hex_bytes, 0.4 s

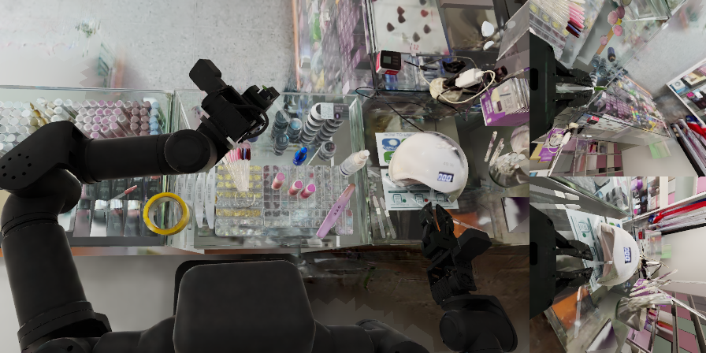R 546 843 146, 26 50 82, 95 -1 -30, 19. L 76 721 393, 38 73 57, 60 -67 45, 7. Camera 860, 8 96 26, 100 -9 0

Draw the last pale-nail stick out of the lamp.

7F480384C7F680B80FFFF800800800800800800FFF
